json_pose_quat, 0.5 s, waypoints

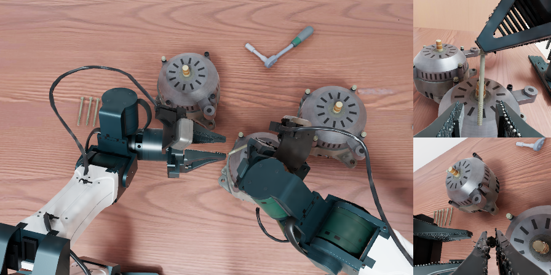R 241 -21 234, 78 34 -52, 1 -85 -53, 8. L 246 40 199, 2 -99 -13, -100 -3 4, 24. Camera -3 1 921, 35 8 -93, 5 -100 -7
{"right": {"position": [0.241, -0.021, 0.234], "rotation": [0.249, -0.865, 0.114, -0.421], "gripper": 0.008}, "left": {"position": [0.246, 0.040, 0.199], "rotation": [0.471, 0.550, -0.514, 0.460], "gripper": 0.024}}

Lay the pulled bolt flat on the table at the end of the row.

{"right": {"position": [0.241, -0.021, 0.235], "rotation": [0.249, -0.865, 0.113, -0.421], "gripper": 0.004}, "left": {"position": [0.247, 0.010, 0.191], "rotation": [0.467, 0.539, -0.526, 0.464]}}
